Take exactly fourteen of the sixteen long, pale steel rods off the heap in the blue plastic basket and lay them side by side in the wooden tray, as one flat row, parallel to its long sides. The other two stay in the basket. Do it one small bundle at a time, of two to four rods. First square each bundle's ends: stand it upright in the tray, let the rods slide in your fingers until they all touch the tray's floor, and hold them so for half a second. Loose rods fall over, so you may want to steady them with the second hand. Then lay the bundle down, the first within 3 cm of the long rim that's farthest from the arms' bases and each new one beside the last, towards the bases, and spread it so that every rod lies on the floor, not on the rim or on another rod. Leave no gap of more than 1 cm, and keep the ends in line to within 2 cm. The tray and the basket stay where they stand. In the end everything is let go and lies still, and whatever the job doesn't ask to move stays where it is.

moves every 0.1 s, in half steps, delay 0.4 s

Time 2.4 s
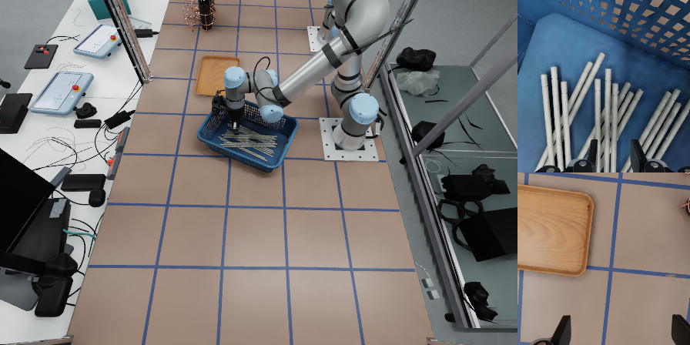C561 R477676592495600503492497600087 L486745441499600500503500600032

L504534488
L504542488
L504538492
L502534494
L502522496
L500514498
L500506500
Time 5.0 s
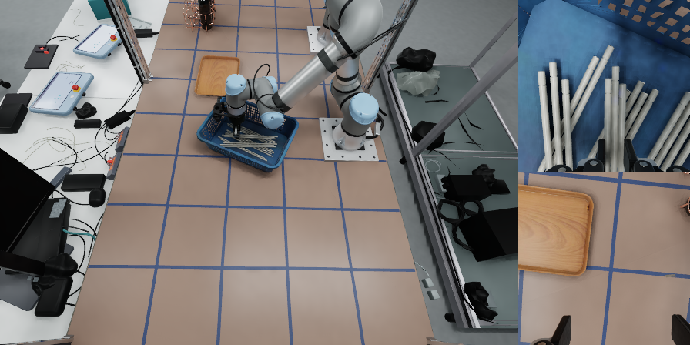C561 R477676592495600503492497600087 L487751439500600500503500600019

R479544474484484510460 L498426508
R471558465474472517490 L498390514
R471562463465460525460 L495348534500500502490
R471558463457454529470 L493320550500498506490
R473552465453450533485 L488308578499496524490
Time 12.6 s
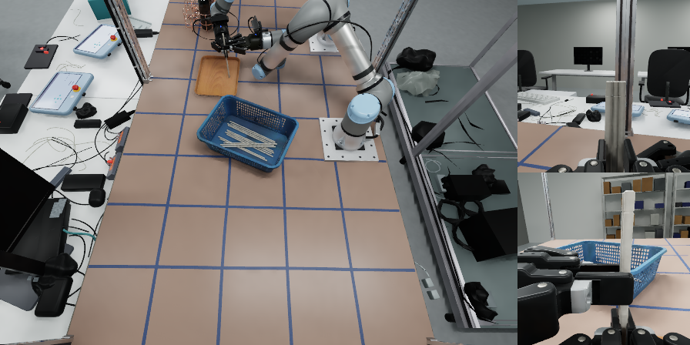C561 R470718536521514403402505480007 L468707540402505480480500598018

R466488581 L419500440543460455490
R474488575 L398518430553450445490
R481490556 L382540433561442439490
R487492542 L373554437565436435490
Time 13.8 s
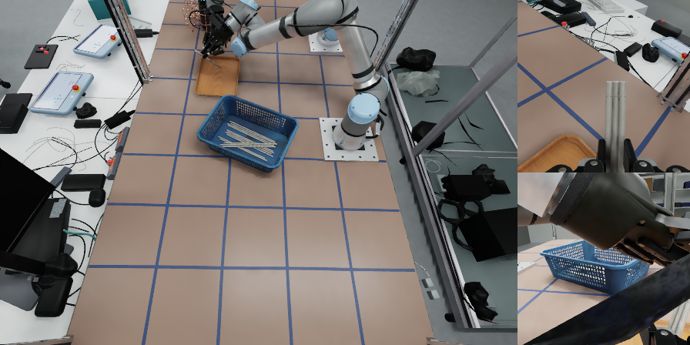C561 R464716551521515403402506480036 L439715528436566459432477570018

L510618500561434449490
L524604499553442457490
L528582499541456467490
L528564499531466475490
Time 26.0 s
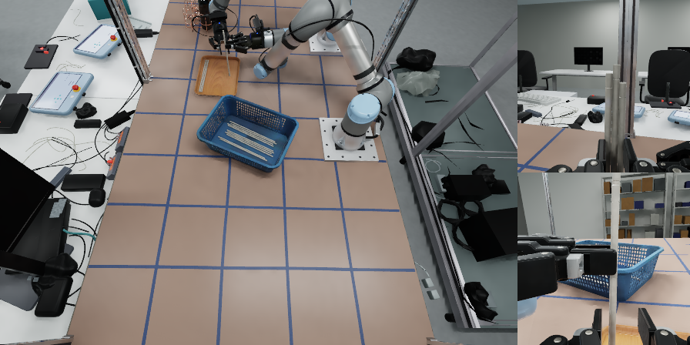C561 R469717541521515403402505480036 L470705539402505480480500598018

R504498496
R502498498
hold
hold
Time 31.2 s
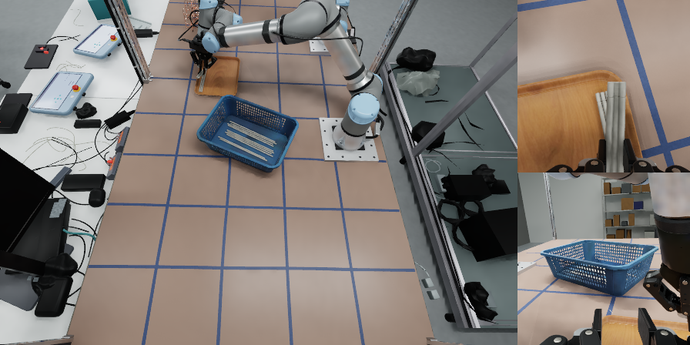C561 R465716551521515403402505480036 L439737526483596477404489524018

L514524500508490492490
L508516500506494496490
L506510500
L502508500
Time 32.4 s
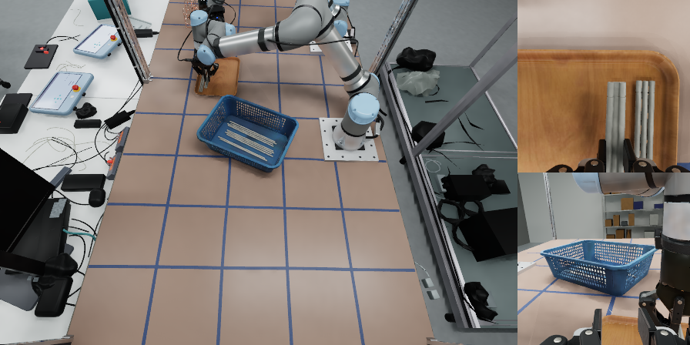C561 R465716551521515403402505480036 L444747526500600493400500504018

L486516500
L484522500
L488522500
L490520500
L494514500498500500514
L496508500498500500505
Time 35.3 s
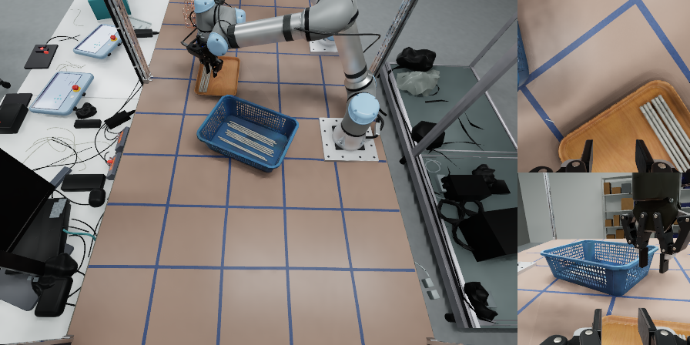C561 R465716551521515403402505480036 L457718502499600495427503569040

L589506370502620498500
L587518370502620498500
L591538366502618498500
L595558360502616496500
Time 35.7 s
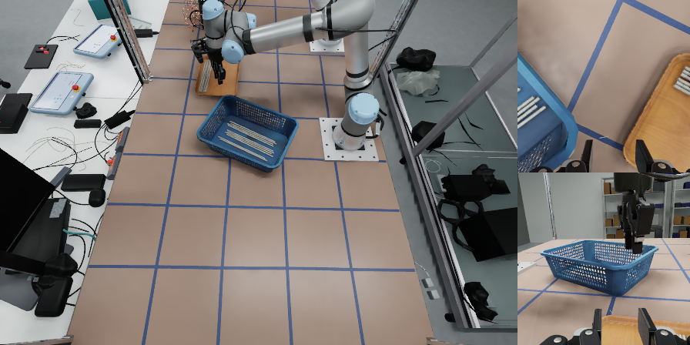C561 R465716551521515403402505480036 L466715488498600497464502593040

L593590364502592498500
L589616368502568498500
L574630394502542498500
L558636419502524500500
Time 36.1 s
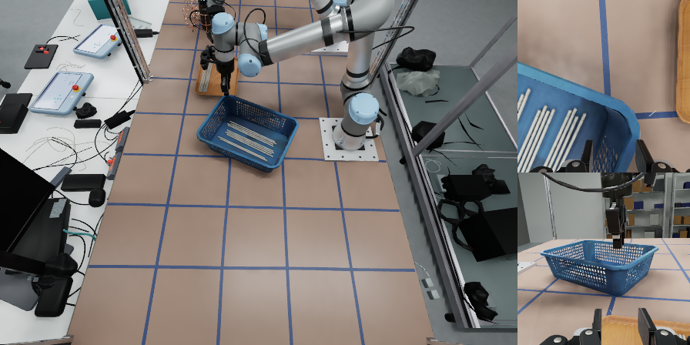C561 R465716551521515403402505480036 L476717472499600499513501599040

L539618447500512500500
L525600467500506500500
L516574482
L510552492
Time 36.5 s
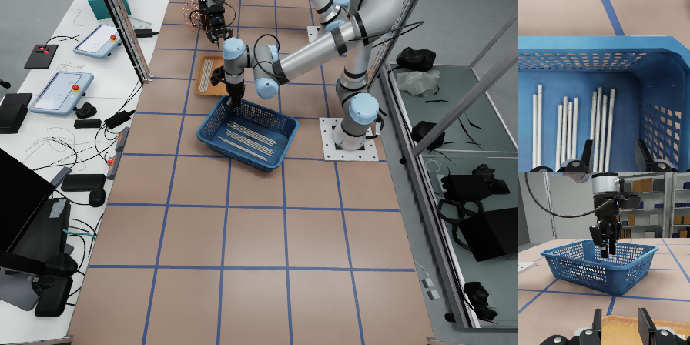C561 R465716551521515403402505480036 L487732455499600500545500589040

L506534496
L504520498
L504510498
L504506498
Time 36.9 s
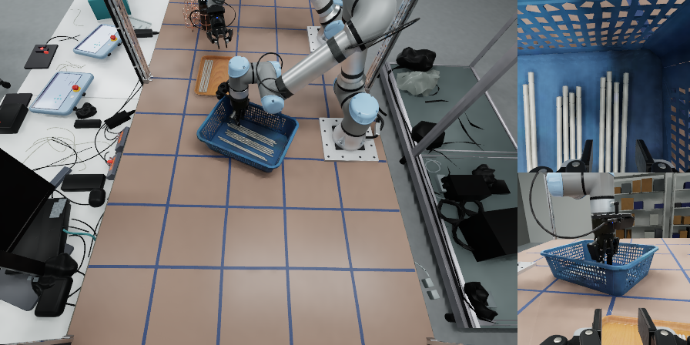C561 R465716551521515403402505480036 L489742451499600500547500588041

L504504500
hold
hold
hold
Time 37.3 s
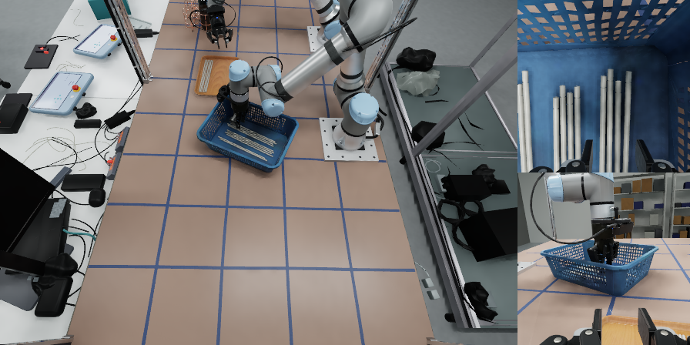C561 R465716551521515403402505480036 L490745451499600500547500588041

hold
hold
hold
L498510502
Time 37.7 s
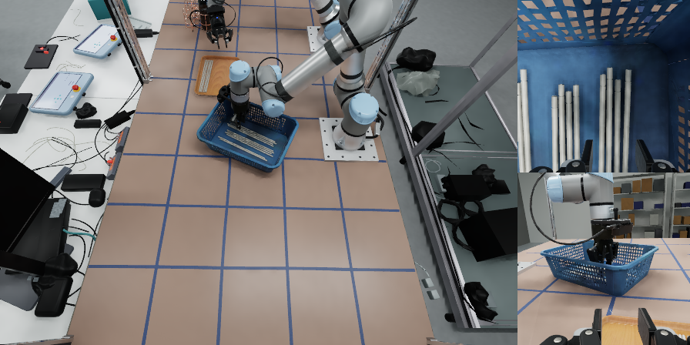C561 R465716551521515403402505480036 L490746451499600500547500588041

L500524502
L500536502
L500546502
L500542502
L500536502
L500524502
L500516500
L500508500
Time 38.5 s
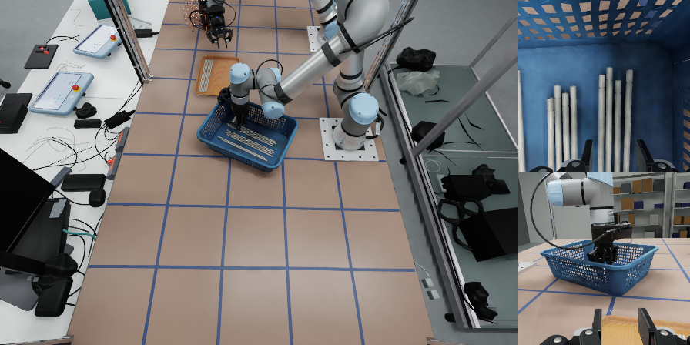C561 R465716551521515403402505480036 L490749451499600500547500588041

L500504500
hold
hold
L500502500500500500460
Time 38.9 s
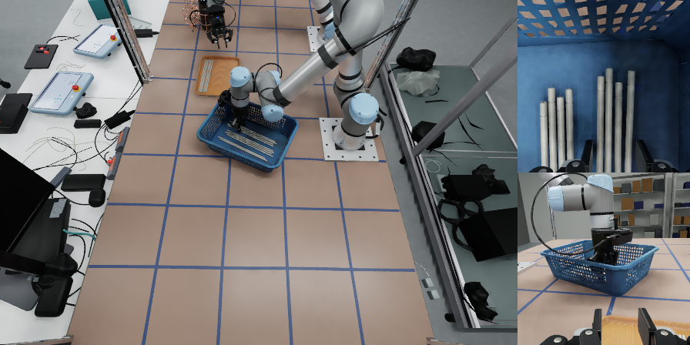C561 R465716551521515403402505480036 L490753451499600500547500588041

L500504500500500500460
L500504500500500500460
hold
L500502500500500500474
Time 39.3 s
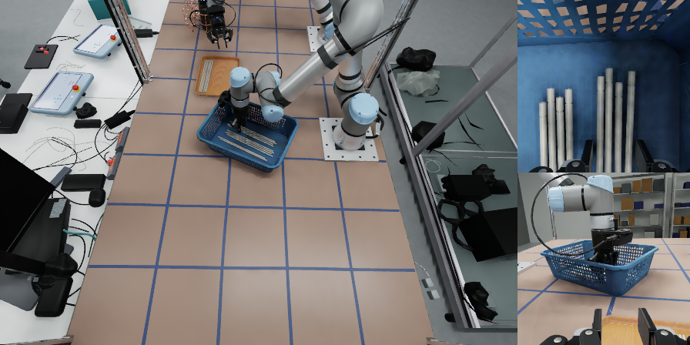C561 R465716551521515403402505480036 L490753451499600500547500588041

L500502500500500500477
L500502500500500500477
L500484500500500500477
L500468502
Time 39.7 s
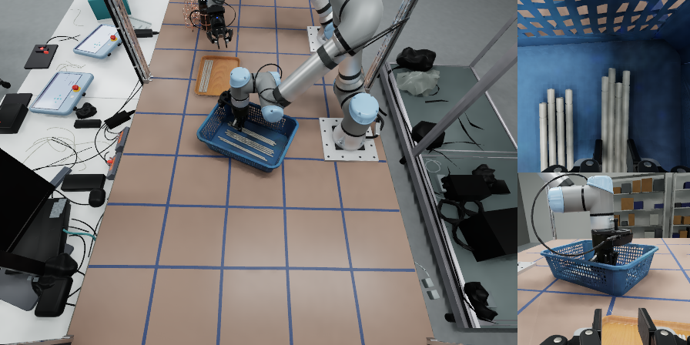C561 R465716551521515403402505480036 L490753451499600500547501588024

L500424504
L496382508
L492338520500498504490
L491306530502496508490
L487290552505490528490
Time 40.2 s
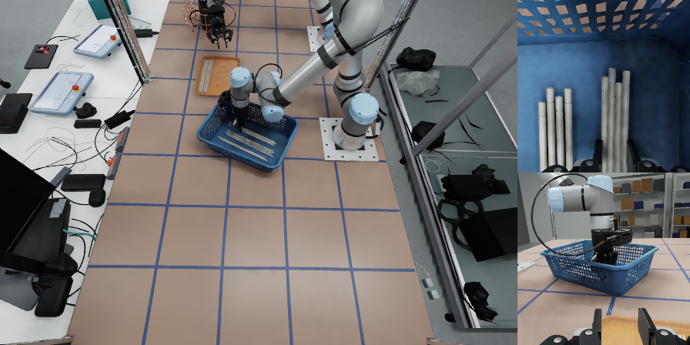C561 R465716551521515403402505480036 L491752451500600500547500588024

L484282570507484546490
L476290595510476568490
L472300613514470586490
L467322639516466598490
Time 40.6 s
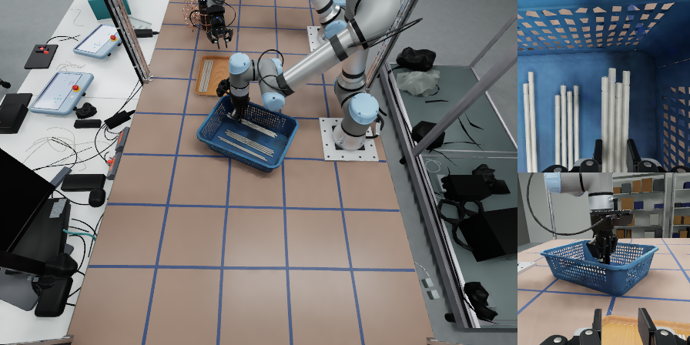C561 R465716551521515403402505480036 L489733454497600500546501589024

L463340657516462606490
L460368677518462608490
L458390691518462610490
L458418703520462610490
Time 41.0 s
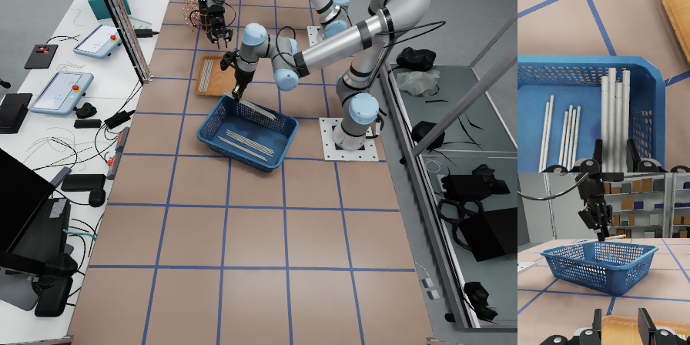C561 R465716551521515403402505480036 L487711463474596502537509592024

L461444709520462612490
L463474713520462612490
L467498715520462612490
L469526711520464604490
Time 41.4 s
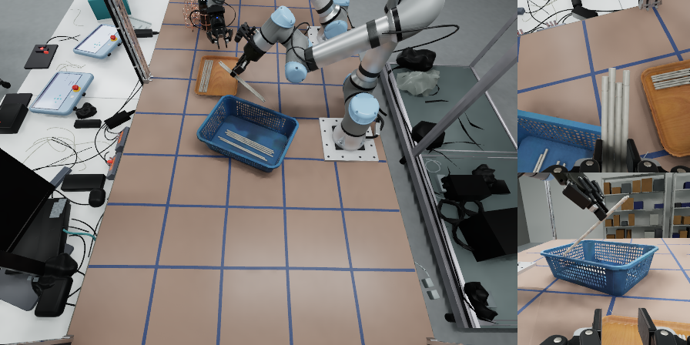C561 R465716551521515403402505480036 L480694486431572498514516598024

L475552705520468594490
R506502486 L484572678516474570490
R511502472 L489584652511482550490
R523506441 L494580612509488530490
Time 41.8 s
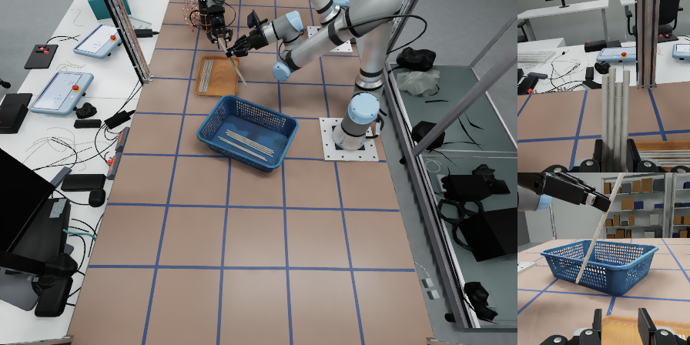C561 R465716551521515403402505480036 L474690508409540491496512599024

R534508417 L494568584504494516490
R536508415 L495550556502496508490
R534506421 L497536538
R527504439 L497522524
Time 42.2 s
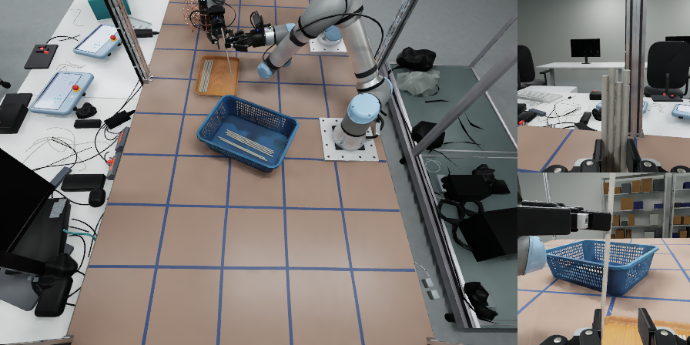C561 R466716550521515403402505480036 L470697531402510482482502598024

R521502454 L498512514
R513502470 L498504508
R508500482 L498500504
R506500490
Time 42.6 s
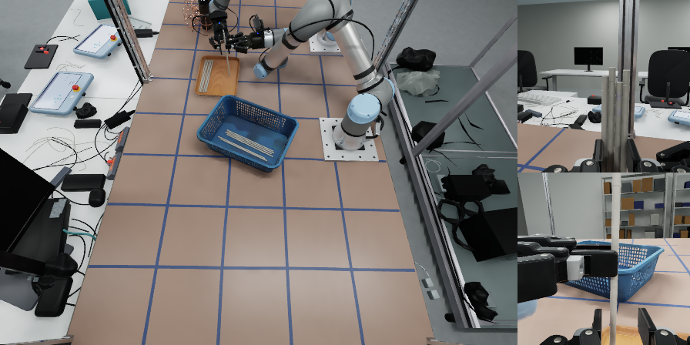C561 R469717541521515403402505480036 L470704539402505480480500598024

R504500494
hold
hold
hold
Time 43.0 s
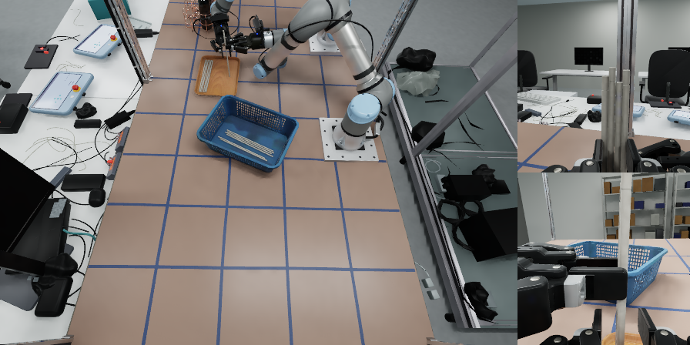C561 R471717536521515403402505480036 L470706540402505480480500598024

hold
hold
hold
hold
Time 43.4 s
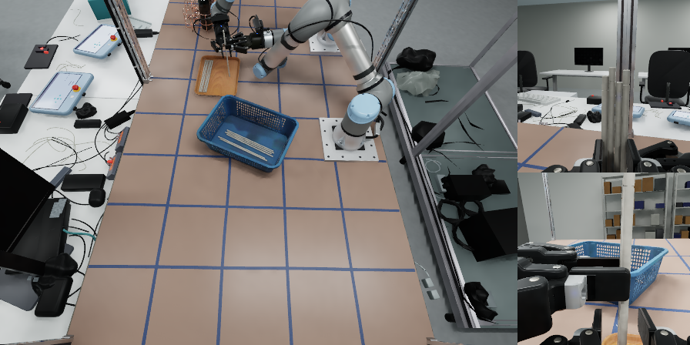C561 R471717536521515403402505480036 L469705540402505480480500598024

R498502502500500500473 L502504500
R498502500500500500473 L502508500
R498504500500500500473 L502510500
R500504500 L502510500
R500504500500500500480 L500508500500500500514
R500506500500500500495 L500504500500500500505
R500506500 L496502498500500500505
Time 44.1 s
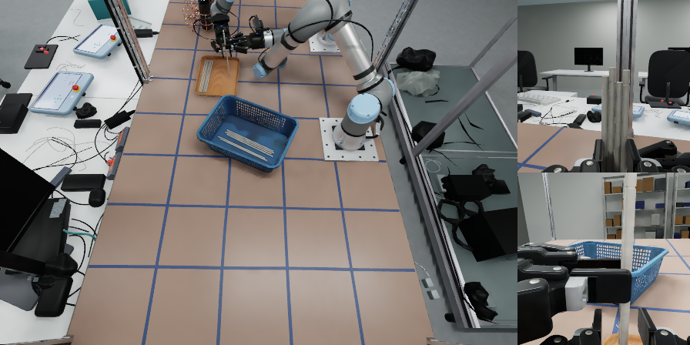C561 R472717536521515403402505480028 L469706540402505480480500598024

R500504500 L494502498502500500505
R500504500 L494502498
L494502498
L496502498
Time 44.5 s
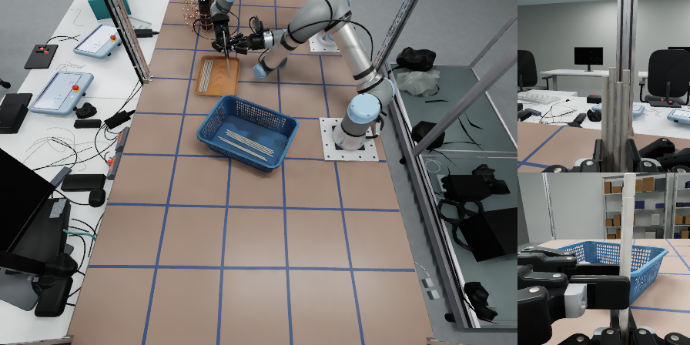C561 R471717536521515403402505480009 L470707540402505480480500598026

hold
hold
hold
R500500500500500500491 L500502500498500500472
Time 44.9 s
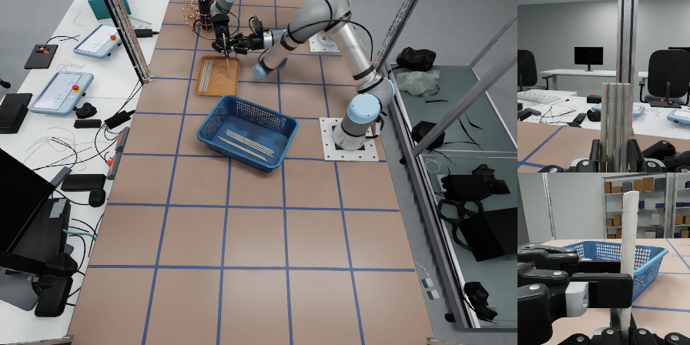C561 R471718536521515403402505480009 L469707540402505480480499598029

R500500500500500500491 L500500500498500500472
R500500500500500500491 L500500500498500500472
hold
L500500500500500500476
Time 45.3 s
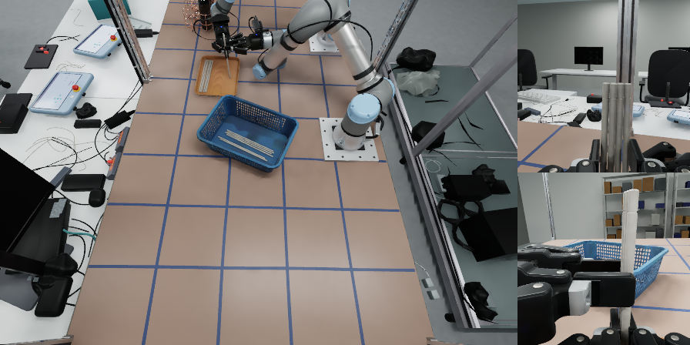C561 R471718536521515403402505480009 L469707540402505480480499598029

L500500500500500500476
R500500502500500500528 L500500500500500500476
R500498502500500500528
R488496520500500500528 L494490494504498496490
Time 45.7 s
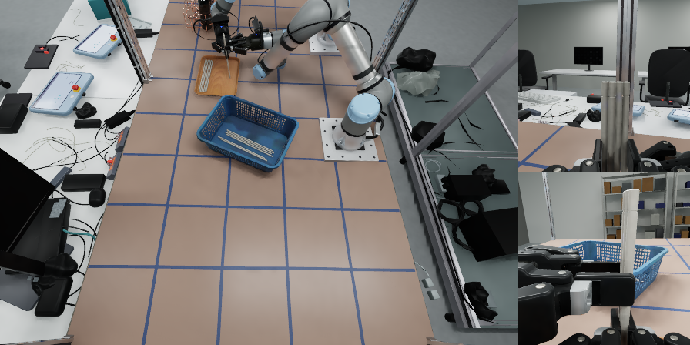C561 R471718536521515403402505480008 L469707540402505480480500598024

R477494537500500500528 L490480488508494494490
R465490563500500500525 L469478469520484482490
R460488583500500500510 L453478453531472471490
R466488583 L431496438545460457490
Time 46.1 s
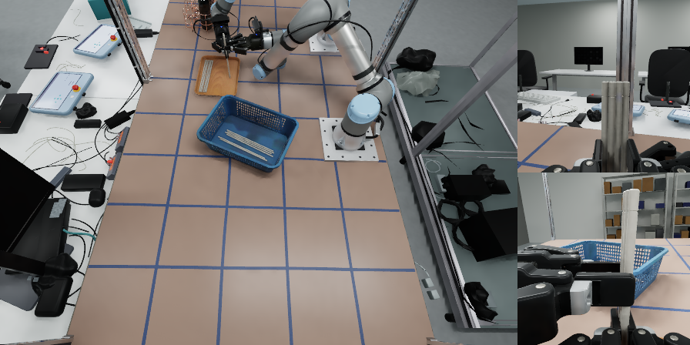C561 R471718536521515403402505480009 L469707540402505480480500598024

R472490575 L414512430555448447490
R481492556 L406534432561440439490
R487494542 L405550436565436435490
R491496526 L411568444569430432490
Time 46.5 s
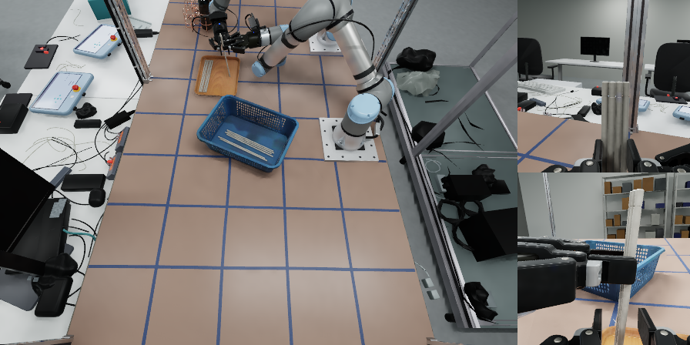C561 R468717542521515403402505479036 L465705537404513475474495597024

R494498516 L415582450572426430490
R496498510 L431598458574420428490
R496500506 L445610463576416426490
R498500504 L467620475578414428490
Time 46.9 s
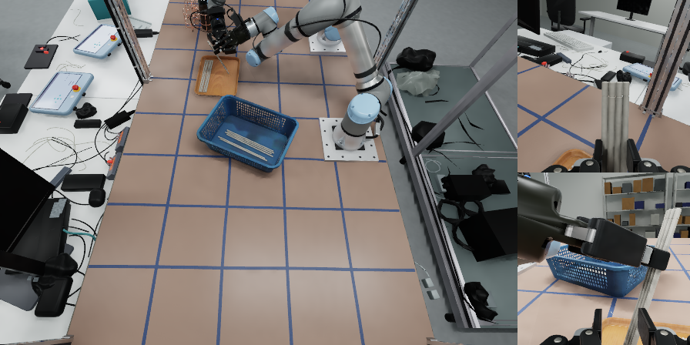C561 R466716550521515403402505479036 L453709530418543462451482585024

L486626484578414430490
L510628494575418434490
L526624499569424440490
L538610501561434449490
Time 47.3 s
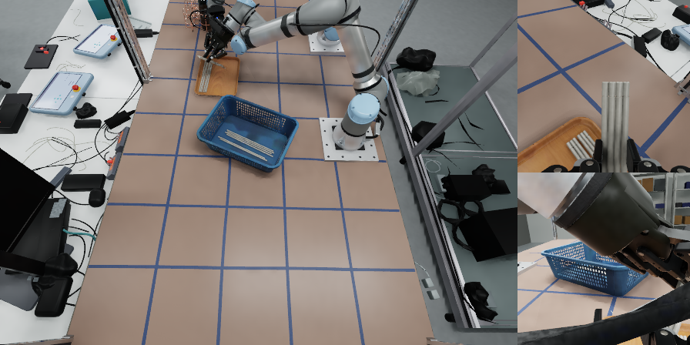C561 R465716551521515403402505479036 L444720527446574460424478561024

L544596501553444457490
L542574499541456467490
L536558499531468475490
L528540499522478484490
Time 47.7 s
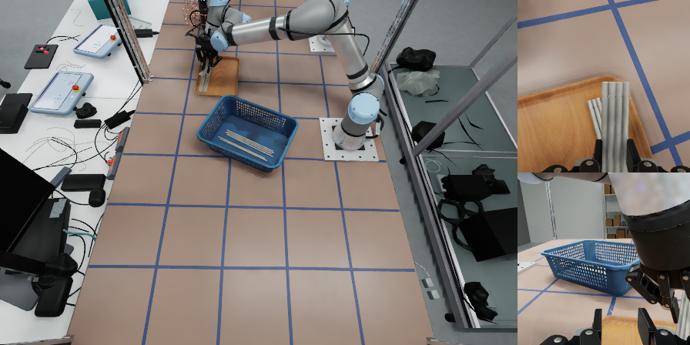C561 R465716551521515403402505479036 L445736526480595474405488527024

L522530500516484488490
L516518500510490492490
L510512500506494496490
L508508498
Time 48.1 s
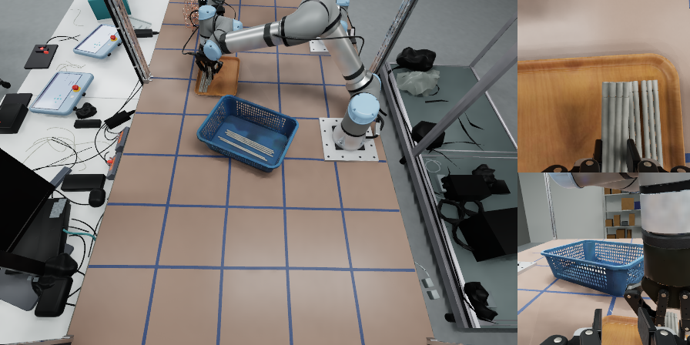C561 R465716551521515403402505480036 L449744526496599488400497509024

L504504498
hold
hold
hold
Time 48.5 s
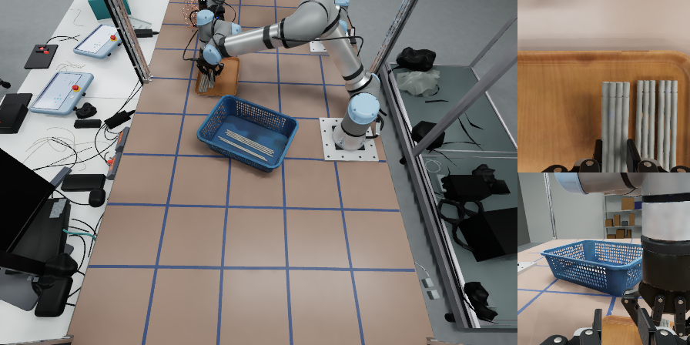C561 R465716551521515403402505480036 L451747526500600492400500505024

hold
hold
hold
hold
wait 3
